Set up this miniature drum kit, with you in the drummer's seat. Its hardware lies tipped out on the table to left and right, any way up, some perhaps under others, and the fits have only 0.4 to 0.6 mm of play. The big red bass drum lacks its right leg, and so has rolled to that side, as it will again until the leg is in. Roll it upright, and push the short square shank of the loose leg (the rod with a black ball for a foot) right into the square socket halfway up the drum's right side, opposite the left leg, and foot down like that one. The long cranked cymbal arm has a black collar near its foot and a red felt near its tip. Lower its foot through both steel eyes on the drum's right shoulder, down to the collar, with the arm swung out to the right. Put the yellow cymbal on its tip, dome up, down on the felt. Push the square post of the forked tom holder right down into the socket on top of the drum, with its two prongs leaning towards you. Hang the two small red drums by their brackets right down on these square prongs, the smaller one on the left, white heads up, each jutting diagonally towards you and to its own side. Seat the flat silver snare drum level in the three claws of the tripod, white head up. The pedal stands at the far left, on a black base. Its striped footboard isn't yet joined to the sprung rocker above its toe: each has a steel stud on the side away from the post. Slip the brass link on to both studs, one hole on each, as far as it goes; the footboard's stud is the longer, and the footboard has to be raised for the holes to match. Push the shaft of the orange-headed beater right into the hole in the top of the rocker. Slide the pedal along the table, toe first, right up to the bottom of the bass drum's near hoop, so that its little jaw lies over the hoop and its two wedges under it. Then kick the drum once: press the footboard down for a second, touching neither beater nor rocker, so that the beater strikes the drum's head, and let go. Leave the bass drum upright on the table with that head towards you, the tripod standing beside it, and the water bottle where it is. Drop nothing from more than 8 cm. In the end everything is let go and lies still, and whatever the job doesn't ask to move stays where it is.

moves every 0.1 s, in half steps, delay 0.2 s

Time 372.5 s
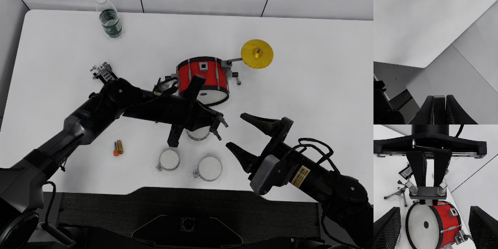C575 R522648290426528561535439571064 L513657299586551500536439571010

L503500510
L503500510
L503500510
L501502508
L500502506
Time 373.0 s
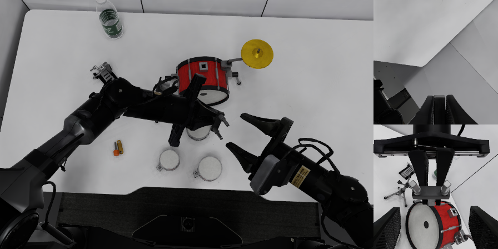C575 R522648290426528561535439571064 L514656299587550500535439571010

L500504504
hold
hold
hold
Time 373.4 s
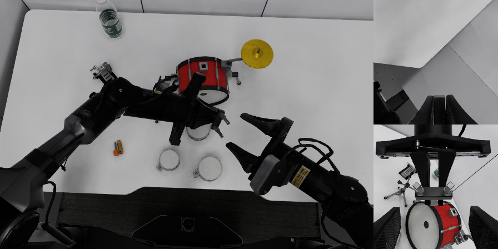C575 R522648290426528561535439571064 L514656300587550501534438571010

hold
R487504509
R473506518
R468506526502498500500
R470502532
R480500525
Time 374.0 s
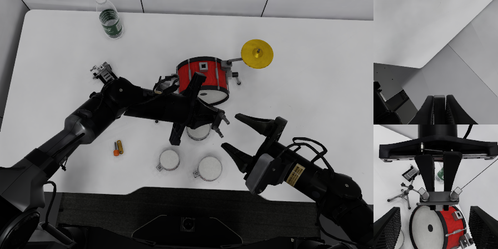C575 R519650290424528559534440572064 L514656300587550501534439571010

R483498521
R487498521
R487498521
R489498519
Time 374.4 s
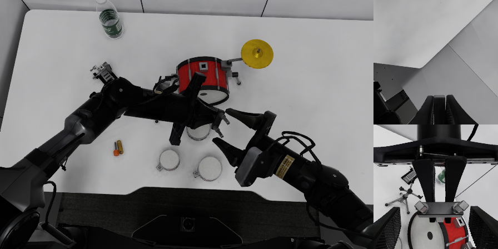C575 R515651293424528559534440572064 L514656300587550501534439571010

R489498517
R489498517
R489498519
R493496514
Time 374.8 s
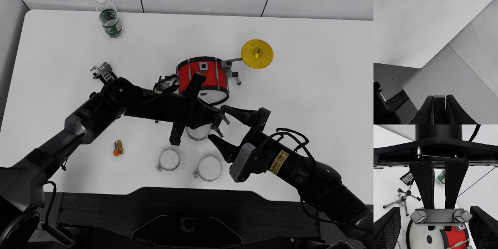C575 R512652295424528559534440572064 L514656300587550501534439571010

R497496510
R501494508
R501494508
R502494506
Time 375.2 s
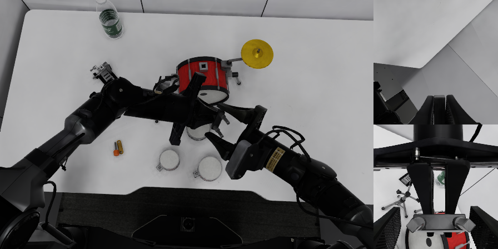C575 R511652297424528559534440572064 L514656300587550501534439571010

R502496506
R500498504
R500496502
hold
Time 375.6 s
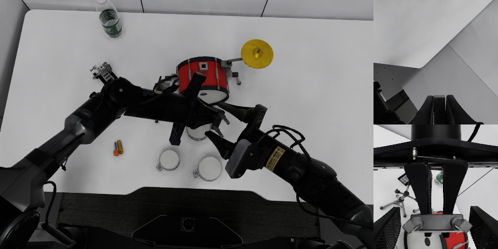C575 R511652297425528560534439572064 L514656300587550501534439571010

hold
R500500500502500500460
R500500500502500500460
R500500500500500500460
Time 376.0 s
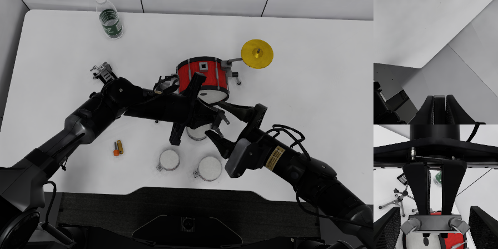C575 R511652297425528560534439571056 L514656300587550501534439571010

R500500500500500500460
R500500500500500500460
R500500500500500500460
hold
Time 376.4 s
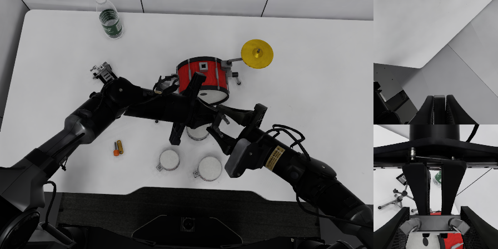C575 R511652298425528560534439571046 L514656300587550501534438571010

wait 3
L500500500498500500514
L500500498500500500513
L500500498500500500509
hold
hold
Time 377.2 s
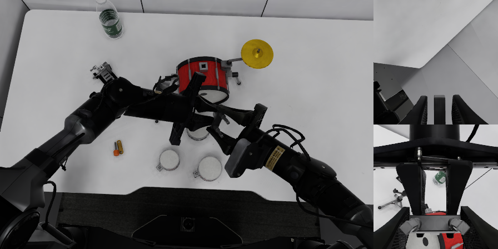C575 R511652298425528560534439571046 L514656300587550501534439571022

hold
L472486502
L446474501504500502500
L446474499
L436484496508502507500
L426492497513504513500
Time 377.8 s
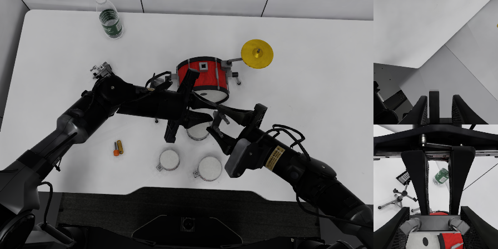C575 R511652298425528560534438571046 L510653301587549504532437571022

R498502526490510501490 L416504503521504521500
R494504555478520503490 L410512510528504526500
R495502548480520503490 L438516504521504521500
R497502552478522505490 L436518504524504523500
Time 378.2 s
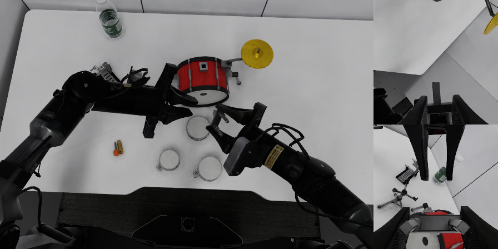C575 R511652300427530561535440572046 L498650303584554509536434566022

R496504556476526508490 L428520507526504526500
R497502546480522507490 L440518506522504523500
R497504548480524507490 L434518508522504527500
R497506554478526507490 L424520509524504529500
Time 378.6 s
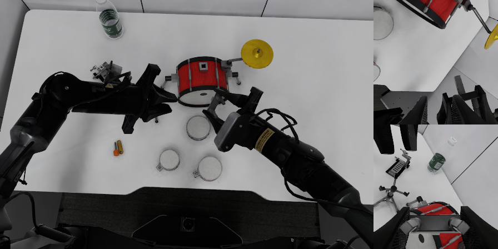C575 R510653309434536566546449573046 L487652306577561516544430556022

R497504544482522507490 L436518504520504525500
R499504544480524507490 L430518503522504527500
R497504548480528507490 L422518503522504531500
R497502540482524507490 L434516500518504527500
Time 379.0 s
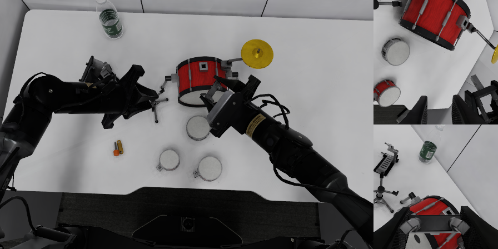C575 R509654316442542570557458571046 L477654308569568524553430547022

R499504540483526509490 L428516501518504529500
R499506542483528509490 L420516499518504533500
R498504536485524509490 L432514496516504529500
R498506534487526509490 L428514495516504531500
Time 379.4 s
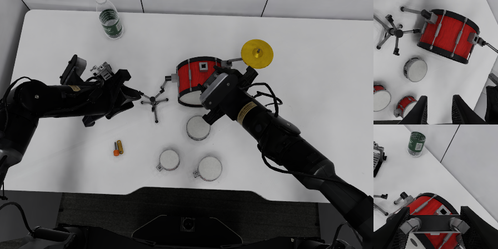C575 R509656324451547573568467566046 L466655309560574531563433539022

R498506538487528509490 L420514495516504535500
R500502532488526507490 L428512497514502531500
R502504532488526507490 L424510495514502533500
R500506532487530509490 L415508493514502535500
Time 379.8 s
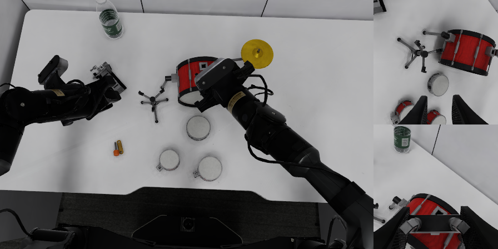C575 R508658330460552576579477557046 L454656310548580537574441532022

R500504528489526509490 L427508493512502531500
R502506526489528509490 L423506491512502533500
R502506528489530511490 L417506487510502537500
R502504524491528511490 L425504489510502533500
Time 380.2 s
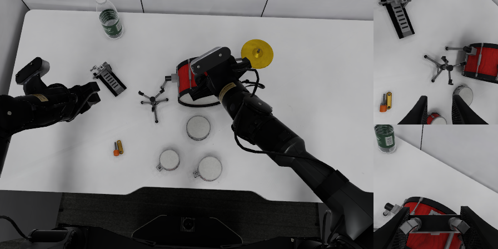C575 R508659335470556577587483547046 L443657309535583543583451528022

R501506522491530511490 L421502487508502536500
R501506522491532511490 L417500483508502538500
R501504518493528508490 L427500485508502534500
R503508516493528508490 L425500481506502536500
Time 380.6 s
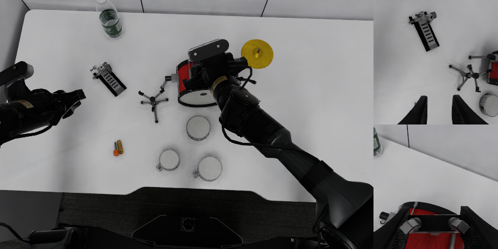C575 R508661338479559578594490533046 L431657307521586547590464525022

R503510514493528508490 L420498479504500538500
R503508512495524508490 L427496481504500534500
R503508510496520506490 L435494480504500532500
R503506508498514504490 L445496482504500528500
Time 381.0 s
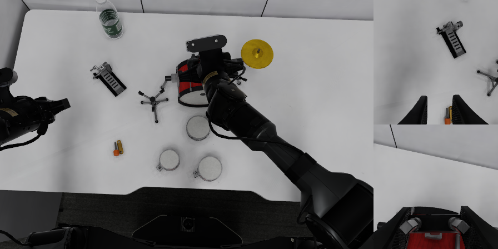C575 R507664341488562577598496518046 L419656304506587550595480524022

R502504506498512504490 L451496483504500524500
R502502504500508502490 L455496487501500522500
R502500504500508502490 L463496490501502518500
R502498504500506500490 L469498492501500516500
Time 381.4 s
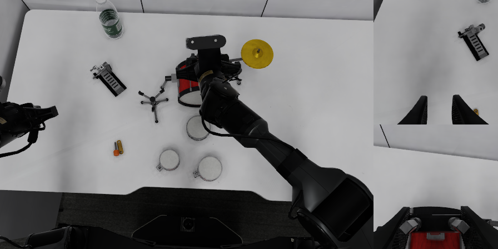C575 R507666342492564577599499511046 L411655301495586551597492523022

R504496504 L475498492501500514500
R504500504502504500490 L482500495501500510500
R502506504 L486500497503500508500
R502510504 L490500499
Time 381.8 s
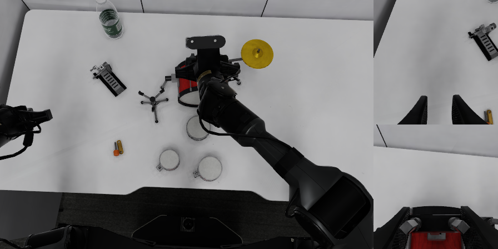C575 R507667342494565576600500508046 L408655300490586551597498523022

R502508502 L492500499
R502504502 L492500499
L492500499
L494500500
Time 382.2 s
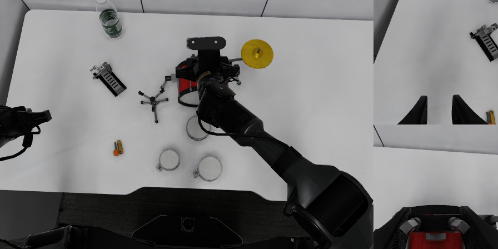C575 R508669342495565576600501506046 L407655300489585551597499523022

L496500500
hold
hold
hold
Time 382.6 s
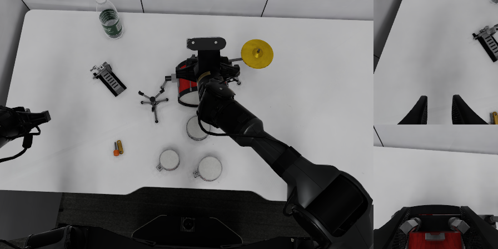C575 R508669343495564576600500506046 L407655300487585552597501523022

hold
hold
R500498500500502502490
hold
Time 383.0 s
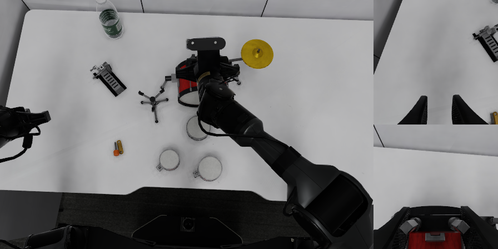C575 R507669343495564577600500507046 L406655300487585552597501523022

R500500500
R500502500
R500506500
R500508500
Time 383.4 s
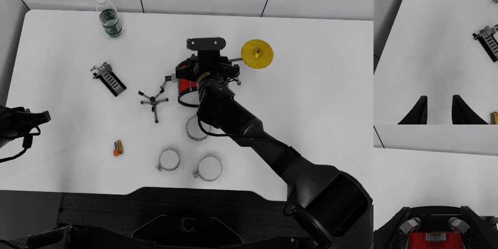C575 R507669343495564577600501506046 L406655300487585552597501523022

R500508500
R500508500
R500508500
R500506500
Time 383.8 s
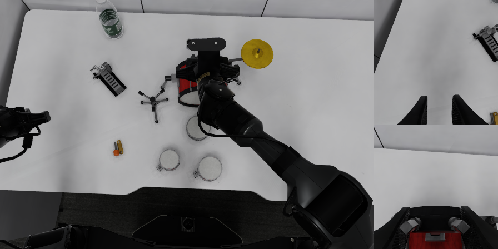C575 R508669343495564577600501506046 L406655300487585552597501523022

R500506500
R500506500
R500506500
R500504500
R500504500
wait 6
R500504498
R500504498
hold
hold
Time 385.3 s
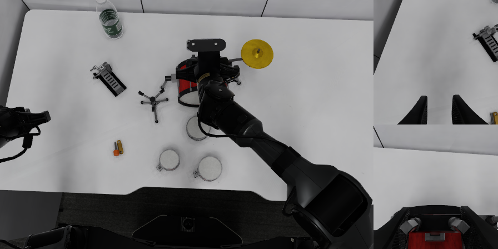C575 R508670343495564577600500506046 L406655300487585552597501523022

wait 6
R500502500
R500508502
R498512502
R498516502
R500520502
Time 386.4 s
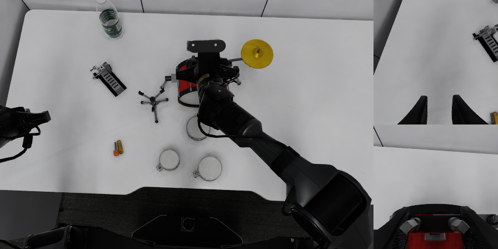C575 R508671343495564577600501506046 L406655300487585552597501523022

R498520502
R498520502
R498522504
R498522502
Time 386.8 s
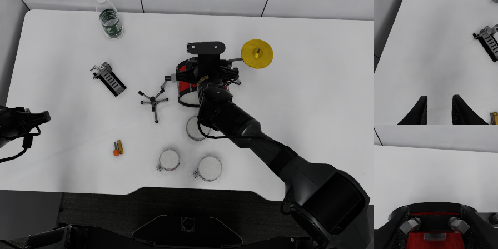C575 R508673343495563577600501506046 L406655300487585552597501523022

R498520502
R500516502
R500514502
R498514502
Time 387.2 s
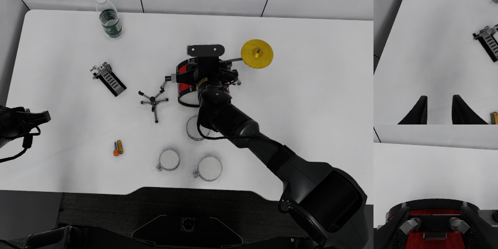C575 R508675343495563577600501505046 L406655300487585552597501523022

R500516502
R500518502
R500520502
R500522504
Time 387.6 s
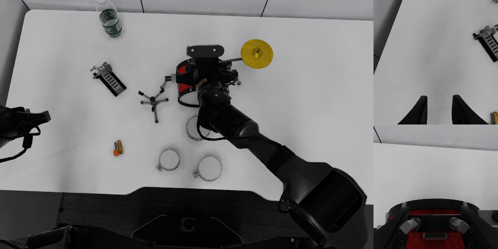C575 R507675343495563578600500506046 L406655300487585552597501523022

R500524504
R500526502
R500526502
R500500500500500500490
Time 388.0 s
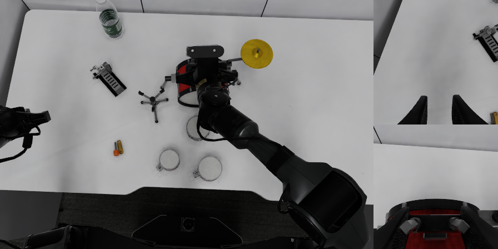C575 R507675343495562578600500506046 L406655300487585552597501523022

hold
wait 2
R500502502494498500490
R500502502490496503490
R500500502492496503490
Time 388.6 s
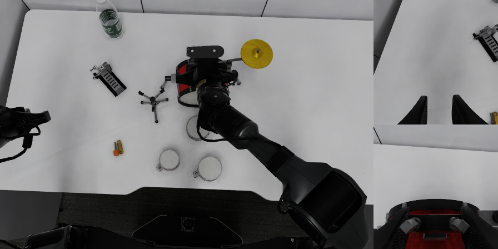C575 R507675343495562578600500506046 L406655300487585552597501523022

hold
hold
hold
hold
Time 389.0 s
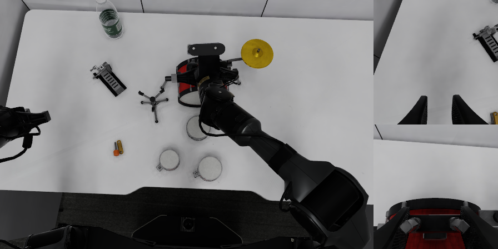C575 R508676343494565576600501507046 L406655300487585552597501523022

R498504500
R500510500
R500512500
R500514500
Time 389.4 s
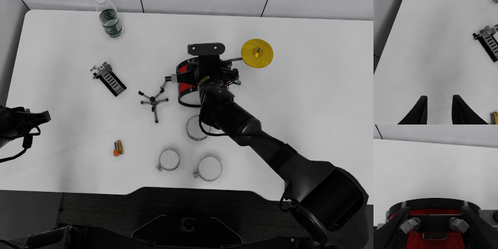C575 R508676343494565576600501508046 L406655300487585552597501523022

R498516500
R500518500
R500520502
R500520500
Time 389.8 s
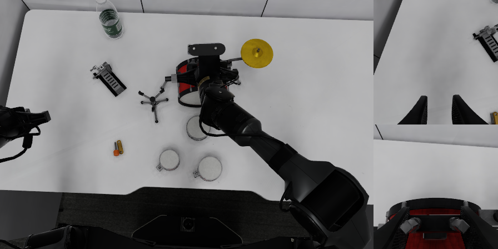C575 R507676343493565576600502507046 L406655300487585552597501523022

R500520500
R500522502
R500522502
R500522500
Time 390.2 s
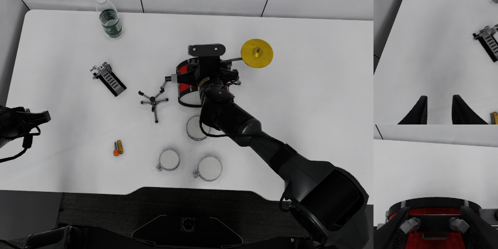C575 R508677343493565576600502507046 L406655300487585552597501523022

R500522500
R500524502
R500524502
R500524500
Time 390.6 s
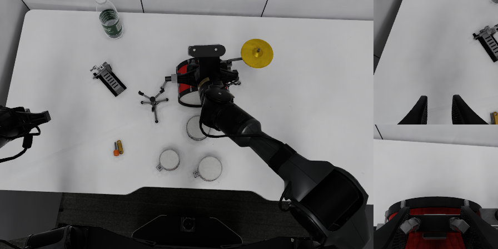C575 R508677343493565576600502507046 L406655300487585552597501523022

R500524500
R500524500
R500524500
R500524500
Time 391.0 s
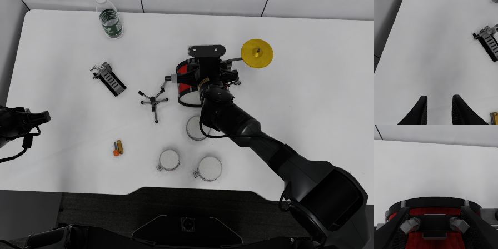C575 R508677343493564576600502507046 L406655300487585552597501523022

R500524500
R500524500
R500520498500498498490
R500518496502496498490
R500518498
R500518498
R500518498
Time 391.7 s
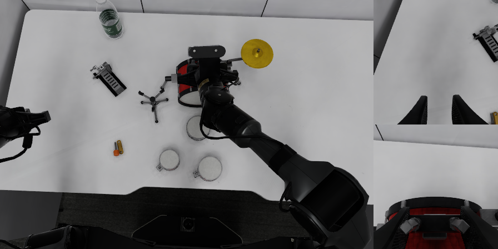C575 R508677343493563577600502508046 L406655300487585552597501523022

R500518498
R500518498
R500518498
R500518498
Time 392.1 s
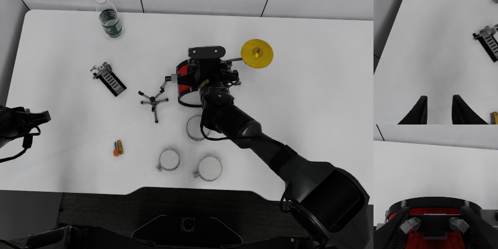C575 R508677343492563577600502509046 L406655300487585552597501523022

R500518498
R500512496
R498506494500500500490
R498506494
R498508494
R498510494
R500500500
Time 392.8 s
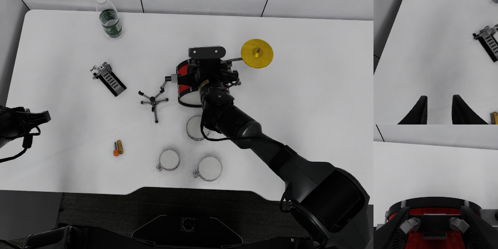C575 R508677343492563578600502508046 L406655300487585552597501523022

hold
hold
hold
R500502500500502500514
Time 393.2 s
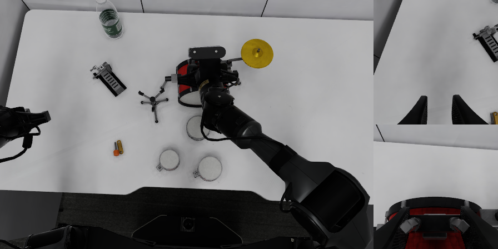C575 R508677343492563578600502508046 L406655300487585552597501523022

R500500500500502500513
R500500500500502502511
hold
R504498502
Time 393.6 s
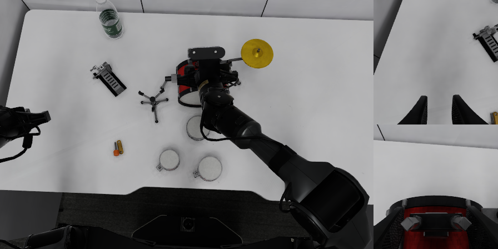C575 R507677342492563577600502509057 L406655300487585552597501523022

R502498502
R505480482
R508464461
R504456444
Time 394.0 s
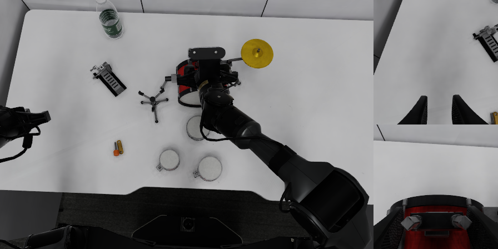C575 R507677342492563577600503508058 L406655300487585552597501523022

R500452438498502502500
R488474431490506505500
R479494423484510505500
R482504439486508503500
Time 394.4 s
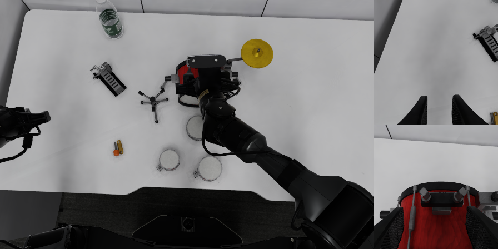C575 R506672334490563577600504509058 L406655300487585552597501523022

R478514441484508503517
R474522440482510505517
R470526432478512505509
R479518451484508505500
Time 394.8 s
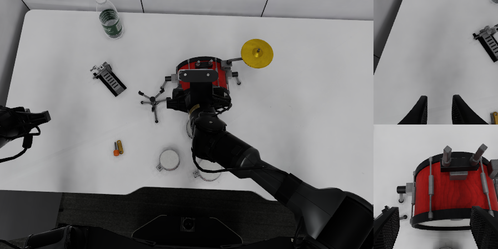C575 R501673323491569571600507506070 L406655300487585552597501523022

R477524453484508503500
R475532448482508501500
R472540438478510499500
R479528453484506499500
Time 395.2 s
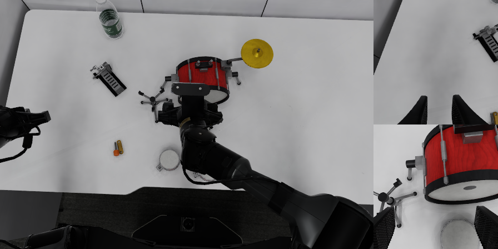C575 R496677314492576565600510501075 L406655300487585552597501523022

R479532453484506499500
R479538449482506497500
R476548439480508497500
R481534453484506497500
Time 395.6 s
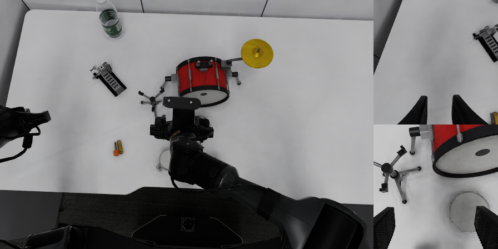C575 R492683305494582557600509498075 L406655300487585552597501523022

R483534453484506497500
R483538447484506495500
R484544441482506493500
R487536451486504495500
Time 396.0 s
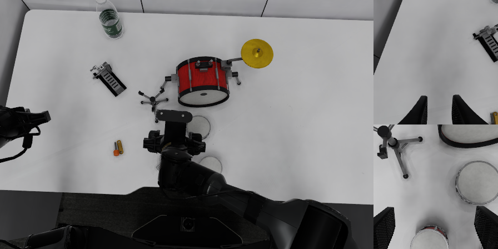C575 R488690296496587549600507495075 L406655300487585552597501523022

R489528459488504495500
R492524464490504495500
R494522466490504495500
R496518468490504497500
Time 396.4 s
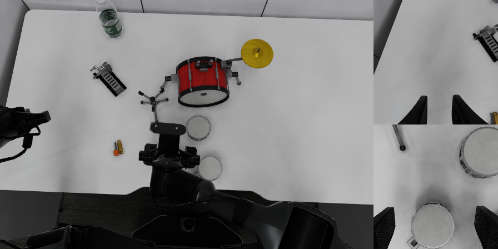C575 R486696288499591542600504493075 L406655300487585552597501523022

R496514474492504497500
R499512478494504496500
R499510482494504496500
R499510484494504496500
